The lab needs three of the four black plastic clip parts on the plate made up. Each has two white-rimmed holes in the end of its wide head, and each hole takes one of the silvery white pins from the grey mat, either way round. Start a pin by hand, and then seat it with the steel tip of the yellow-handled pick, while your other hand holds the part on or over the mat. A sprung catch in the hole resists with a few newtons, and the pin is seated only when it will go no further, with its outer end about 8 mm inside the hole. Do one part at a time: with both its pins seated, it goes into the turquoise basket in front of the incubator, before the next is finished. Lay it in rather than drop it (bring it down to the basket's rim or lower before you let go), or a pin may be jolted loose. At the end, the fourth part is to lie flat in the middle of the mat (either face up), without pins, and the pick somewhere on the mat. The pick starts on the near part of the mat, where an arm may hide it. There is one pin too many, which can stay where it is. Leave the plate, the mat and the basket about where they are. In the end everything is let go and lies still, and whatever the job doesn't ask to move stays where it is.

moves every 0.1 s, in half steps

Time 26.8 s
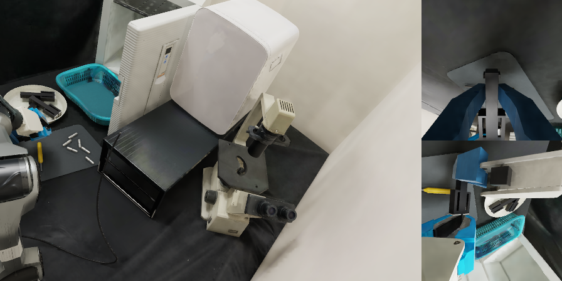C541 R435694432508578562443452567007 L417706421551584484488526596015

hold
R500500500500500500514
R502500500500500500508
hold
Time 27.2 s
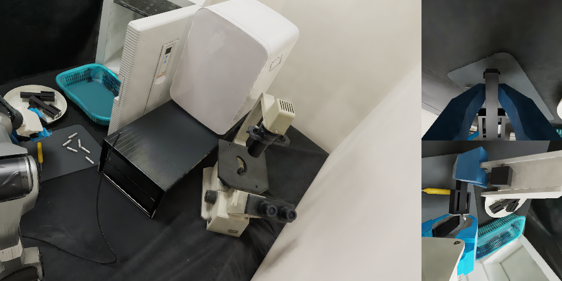C541 R434694432508578562443453567016 L417706421551584483488526596015

hold
hold
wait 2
R516480497
R529460492
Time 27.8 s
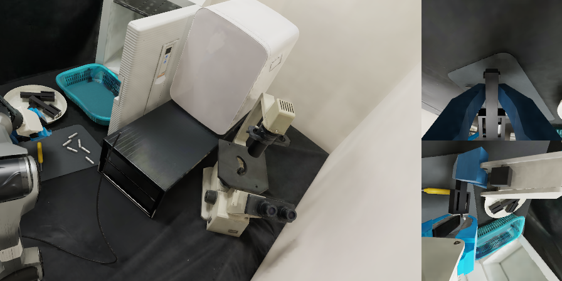C541 R434694431507578562442453566015 L417706421551584483488526596015

R558472493488526510500
R587492496475552519500
R589522497459578532500
R574546492447590545500
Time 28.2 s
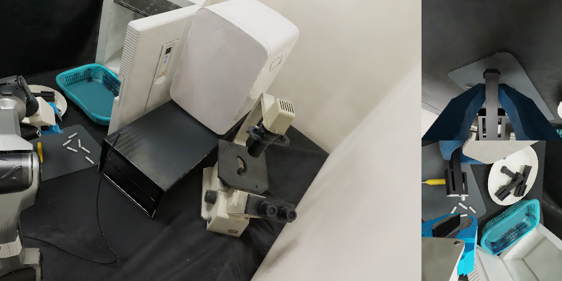C541 R445692433512586549469456585015 L417706421551584483488526596015

R559558487442592560500
R548560483444588570500
R548566483455574572500
R546570485465564572500
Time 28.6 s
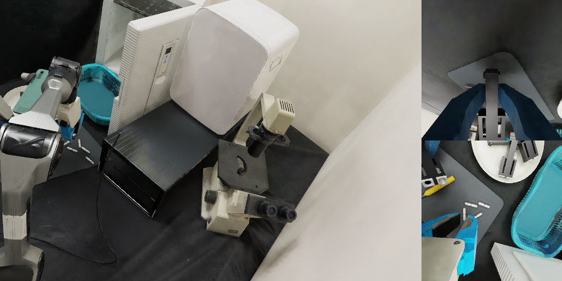C541 R454702434494597522526481595015 L417706421551584483488526596015

R530566486476538547500
R512556490482518526500
R498532490490502510500
R492514491495498505500
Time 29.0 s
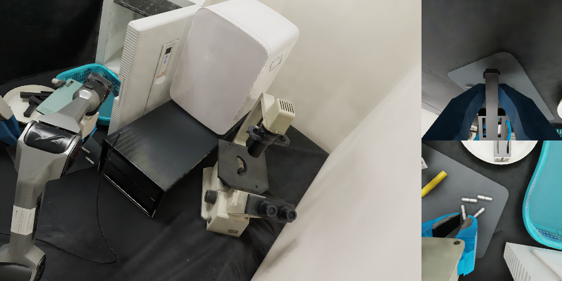C541 R457711433481597515540493592015 L417706421551584483488526596015

R496500491
R498498490
R500498490
R500498490
R500498490
R500498490
R500498490
R500498490
R500498492
R501498494
